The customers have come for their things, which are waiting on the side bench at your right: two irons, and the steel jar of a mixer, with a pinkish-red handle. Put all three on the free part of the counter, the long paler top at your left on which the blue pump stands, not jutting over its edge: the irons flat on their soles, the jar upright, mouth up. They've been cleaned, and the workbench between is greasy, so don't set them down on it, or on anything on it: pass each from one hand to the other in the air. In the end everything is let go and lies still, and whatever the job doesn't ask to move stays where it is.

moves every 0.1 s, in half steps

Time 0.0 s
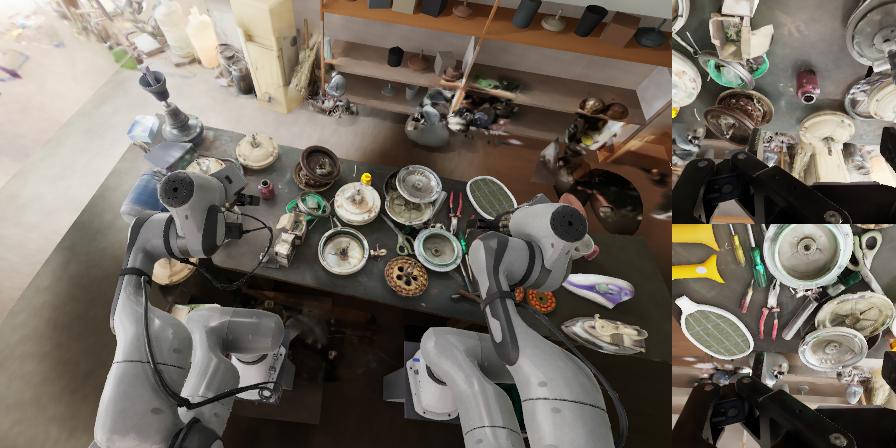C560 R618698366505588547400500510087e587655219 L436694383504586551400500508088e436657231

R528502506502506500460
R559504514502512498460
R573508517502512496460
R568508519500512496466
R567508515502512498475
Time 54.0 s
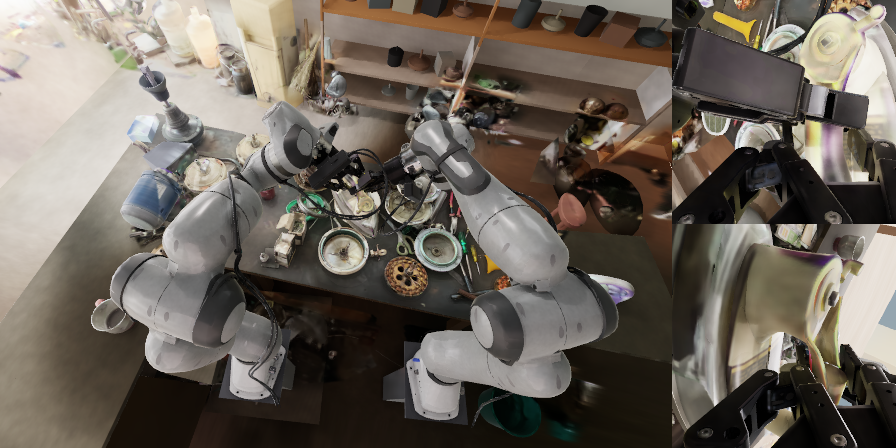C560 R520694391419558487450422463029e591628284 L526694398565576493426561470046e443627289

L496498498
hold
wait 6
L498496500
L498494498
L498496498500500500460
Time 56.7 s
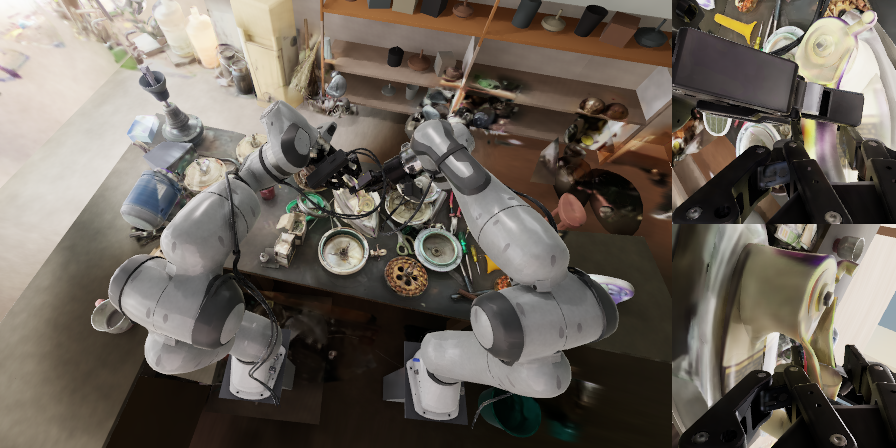C560 R520694391420558487450422463037e591628284 L525693397566575493427561470033e443627289

R502504502500502500516
R504508504502500500508 L498496498
R506512502 L498492498
R504512502 L500492498
R502506502 L500496498
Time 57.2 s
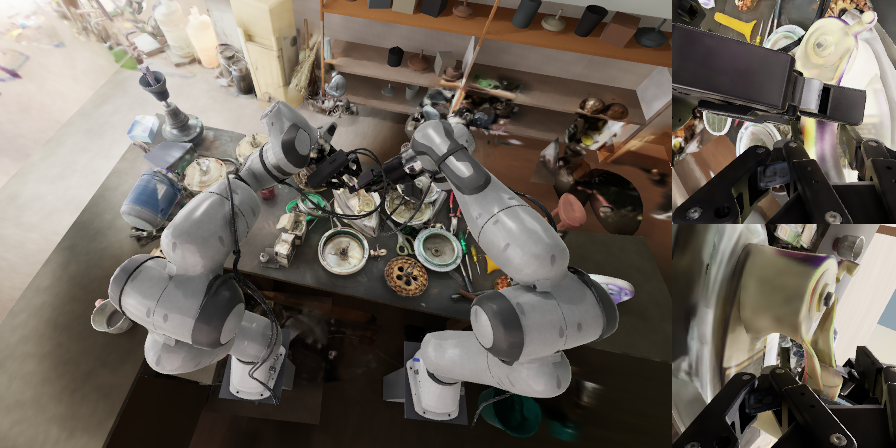C560 R520694391419558487450422462053e591628284 L525693397565575493427561470033e443627289

hold
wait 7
R524482504
R549464507
R563452508
R562464500498504500500 L482498499500496500490
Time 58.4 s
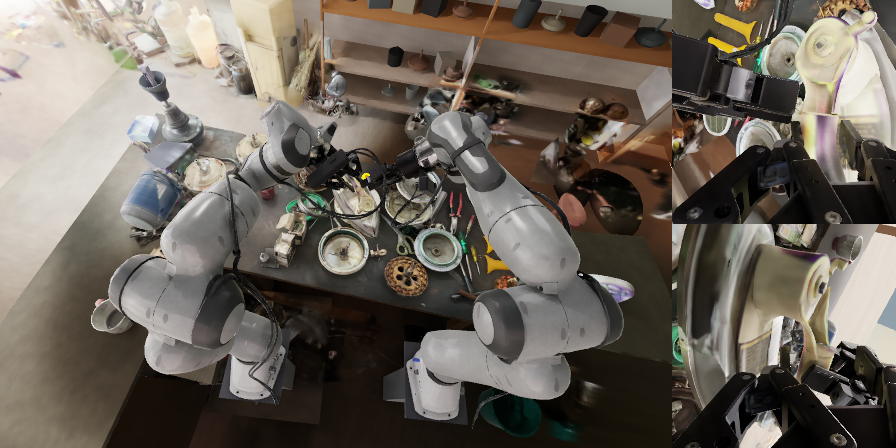C560 R530688393419558488450422462053e592628283 L525693397565575493427561470033e443628288

R562476498496506498500 L464496501500492502490
R560480494498506500500 L456498499500492502490
R562482492498508500500 L454498497500492500490
R563490490498512500500 L450498498500488500490
R561492488498512500500 L446496500500488500490
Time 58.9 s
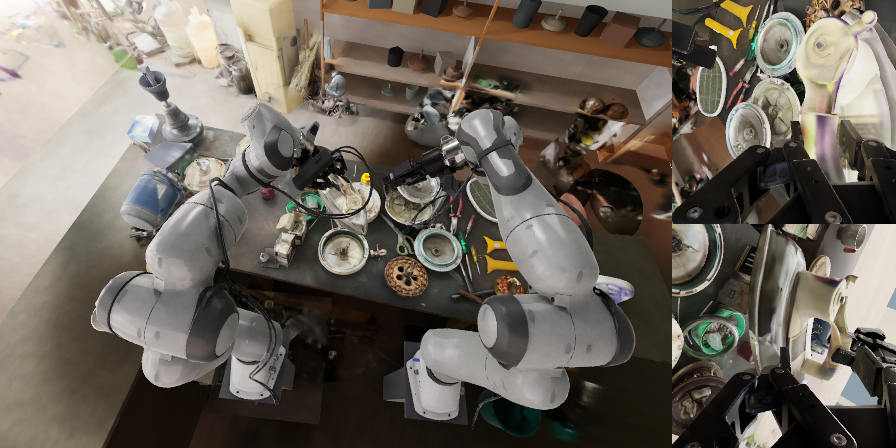C560 R546684393419558494446422468053e594627278 L512692398565576499429560463033e441628282

R563496484498512500500 L442496498500488500490
R563504484496514500500 L440496498498486500490
R567506481496516500500 L432498499500484502490
R565506479496516500500 L430494497500486502490
R565506481498516500500 L434496497500486500490
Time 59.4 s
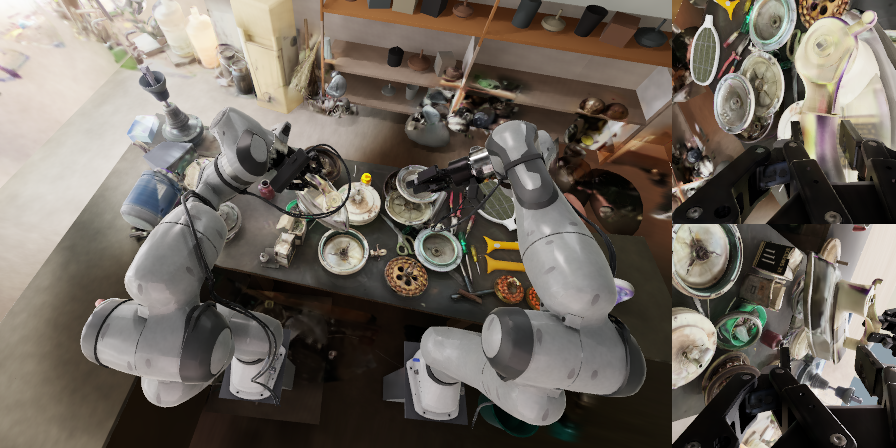C560 R561685390419558503443421477053e594628271 L497691397564577507434559455033e438630274

R565508481498516502500 L434496499498486500490
R567510481498516502500 L432496497500486500490
R563510480496516500500 L431494495498486500490
R563510482498516500500 L434496497500486500490
R565510481498516500500 L433498495500486500490
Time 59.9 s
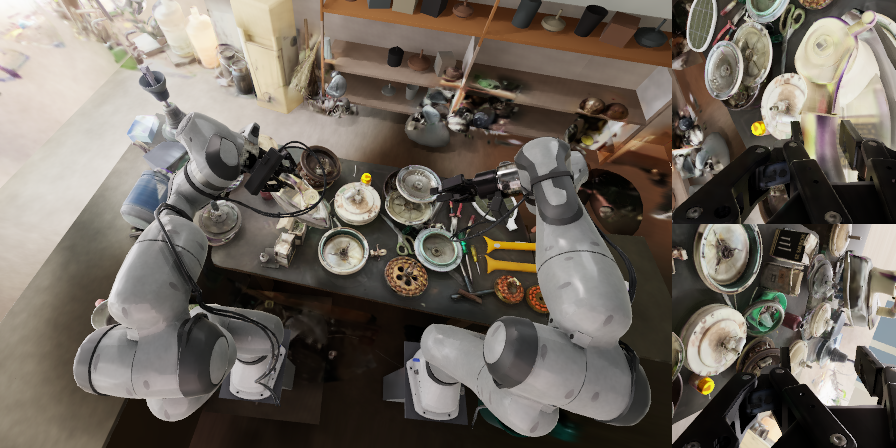C560 R581688385420558515441420489053e593629264 L477689397562577515441559444033e438632266

R565512479498516502500 L433498495500486500490
R565512481498516502500 L433498493498486500490
R563510480498514502500 L433496493498486500490
R563512480498514500500 L435496495500486500490
R563512480498516502500 L433498493500486500490
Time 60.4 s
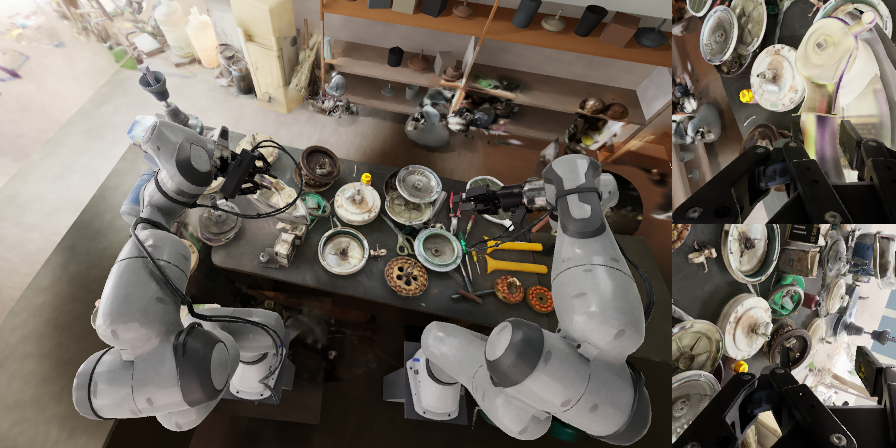C560 R598692381422557526441419500053e593629261 L458688395559577523450558436033e439634261

R563512480498516502500 L433500491498486500490
R565514481498516502500 L433500491498484498490
R563514482498516502500 L435498493500484498490
R563514482498516502500 L435500491500486500490
R563516482498514502500 L437502488500486500490
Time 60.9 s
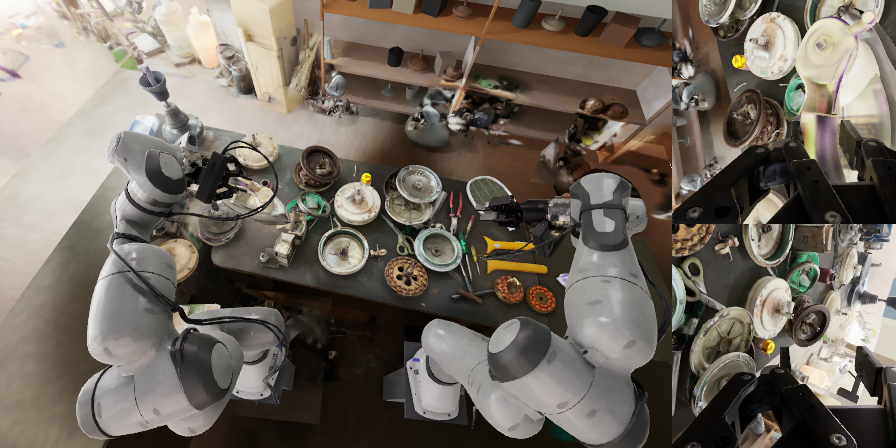C560 R615695376426556536443418510053e593630260 L440688393556577531460557429033e440635257

R563516484498514502500 L435502489500486500490
R565516481498514502500 L435500489500486500490
R565514481498516500500 L435502487498486500490
R563514482498516502500 L437502488498486500490
R561516482498516502500 L435502487500486500490
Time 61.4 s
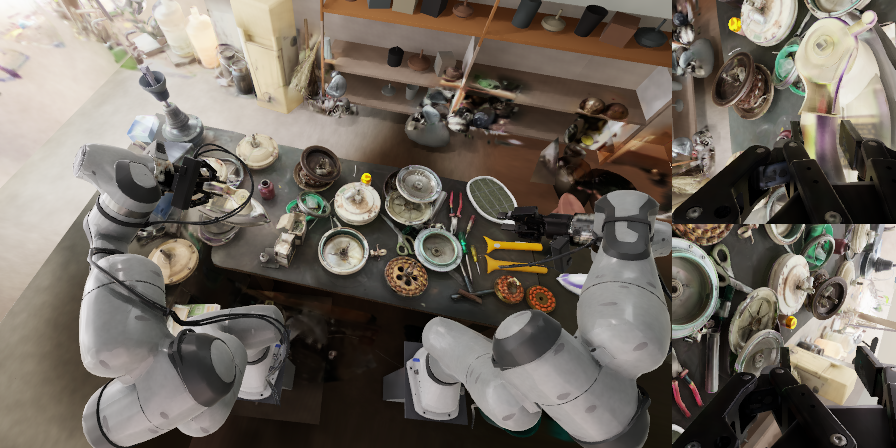C560 R632700372431556546447418520053e594629261 L422689389551578538471557423033e442636256

R563520482498514502500 L435502487500486500490
R565516481500514502500 L437502486500486498490
R563516482500514502500 L437504486498486500490
R563518482500516502500 L437506488498486500490
R561518484498516502500 L435506487498486500490
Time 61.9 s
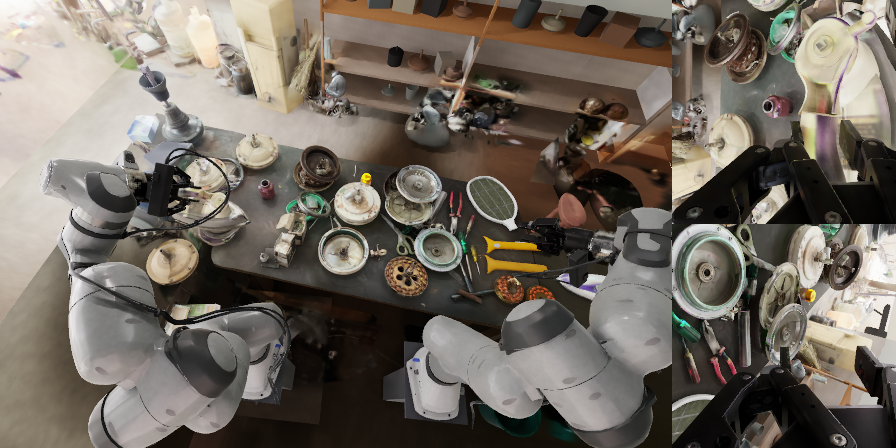C560 R649705367438556555451418528053e598629265 L405690384545578544482556419033e444636256

R563518482500514504500 L435504487500486498490
R565518483500514504500 L435506485500486500490
R563518484500516504500 L437508484500486500490
R561516482500516502500 L437508484500486500490
R561518482500516502500 L437508482500486500490
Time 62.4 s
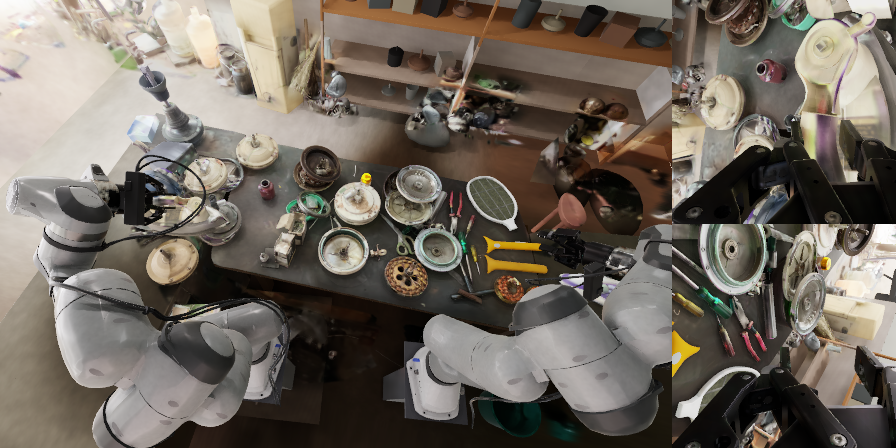C560 R666711362445555563458417536053e603628270 L387692379539578550495556417033e444635258

R563520482500514502500 L437508484498486500490
R563520484500514504500 L437510482498486500490
R563518484500514504500 L437510482500486500490
R561518482500514502500 L439510482500486500490
R561520482500516502500 L438510478500486500490
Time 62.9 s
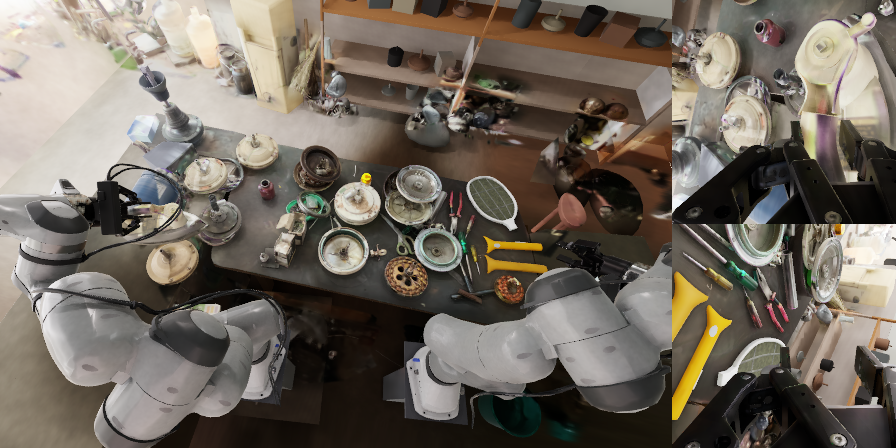C560 R681716357452555568464417542053e609629277 L372694373533578554507555417033e443634260

R563520482502516504500 L438512478498486500490
R563522482502514504500 L438510480500486500490
R563522482500514504500 L440512478500488500490
R561520482500514502500 L438512478500488500490
R559518480502516502500 L438512478500486500490
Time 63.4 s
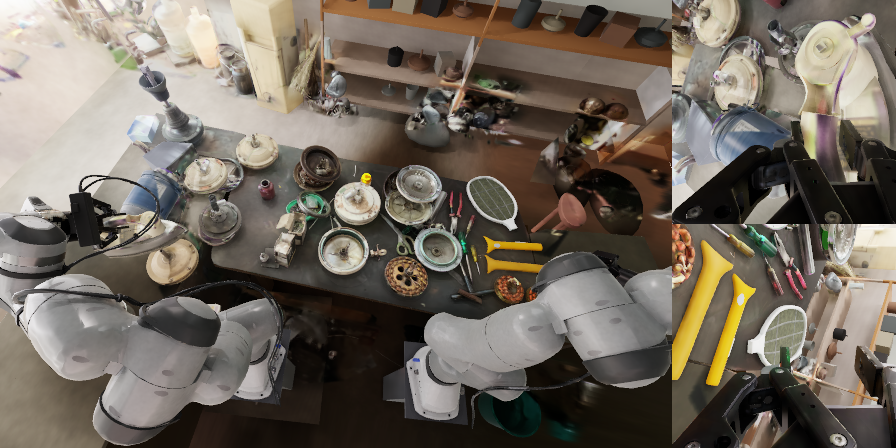C560 R699723352463554575473416547053e618631286 L353698365524578557520554418033e440632265

R561520480502516504500 L440512480500486500490
R561522482502514504500 L442512478500486500490
R561524482502514502500 L440514476500488500490
R561522482502514502500 L440514476500488500490
R561520480502514502500 L440514476500486500490
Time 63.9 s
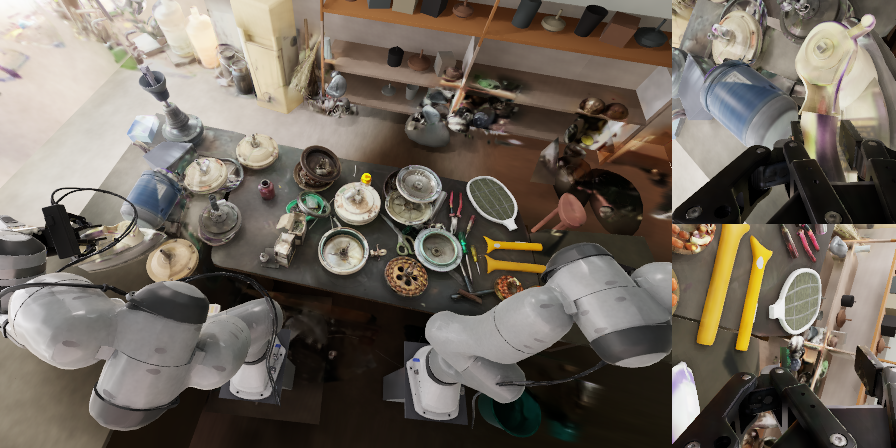C560 R713729347471554579481416550053e627635293 L339701357518579559530553421033e437631270

R563522480502514504500 L442514476500486500490
R561526480502514504500 L442516474502488500490
R561524480502516502500 L442516474500488500490
R561522482502514502500 L442516476500486500490
R561524482502514504500 L442516476500486500490
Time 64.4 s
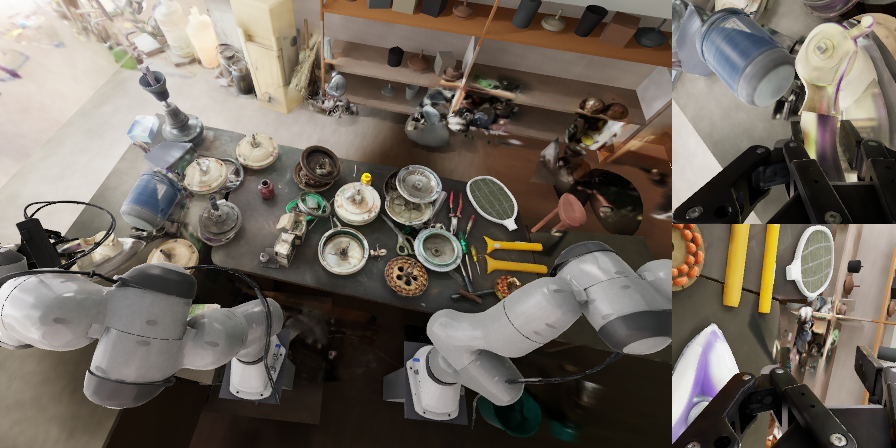C560 R730737341482553583491415552053e638642299 L322706348509579561543552426033e431630278

R563526482502514504500 L444516472502488500490
R561524482502516502500 L444518470500488500490
R559522482502516502500 L444516470500488500490
R561524480502516502500 L444518472500488500490
R563528480502514504500 L444520470500488500490
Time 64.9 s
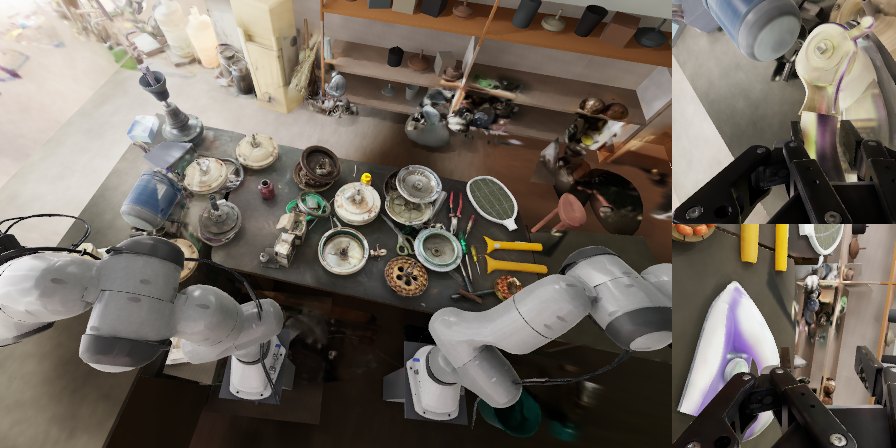C560 R744744336492552585499415552053e647650300 L309710339502579562552552432033e425630289

R563528480502514504500 L446518468500488500490
R563526480502514502500 L445518466500488500490
R561524480502514502500 L445518462500488500490
R553522482502512502500 L445518464500486498490
R545518487502512502500 L445518464500486498490
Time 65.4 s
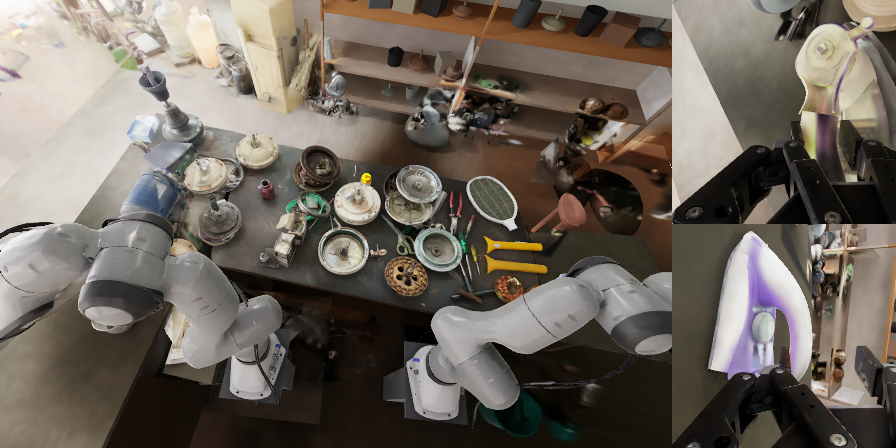C560 R760753330502551586508414551053e657659300 L293716329494579561562551440033e413635307

R541516487502510502500 L447518464500488500490
R524506494 L447520460500488500490
R510500499 L447522460502486500490
R500494502 L447522460500486500490
R502494500 L449524459500488500490
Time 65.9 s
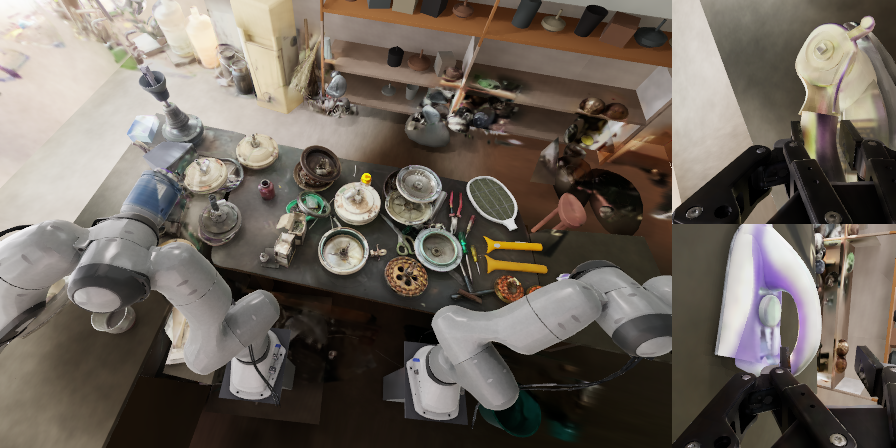C560 R764755328505551586510414551053e659662299 L280722318487579559569551448033e401642313

R502494500 L451522459500488498490
R500496500 L453522459502488498490
L455532461500488500490
L459542465500488500490
L468540472500492500490
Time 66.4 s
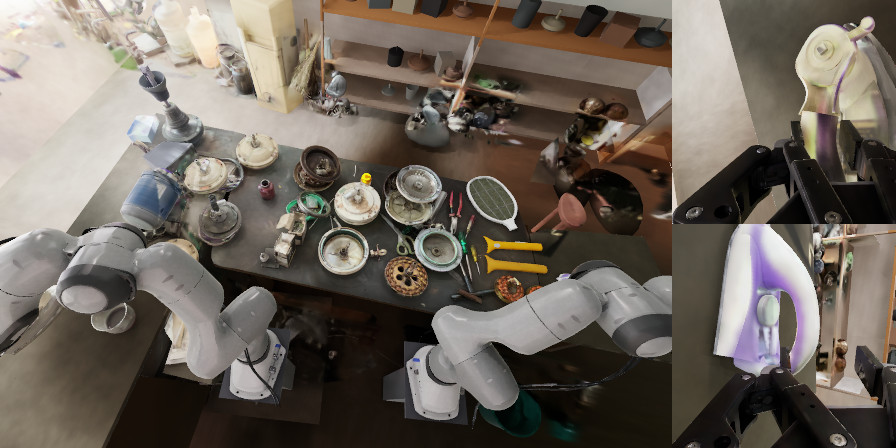C560 R764754328505551586510414550053e659662299 L270730309482579558574550456033e391649313

L474546476500494500490
L478550477500494500490
L484550479
L491558485
L495552492500498500490
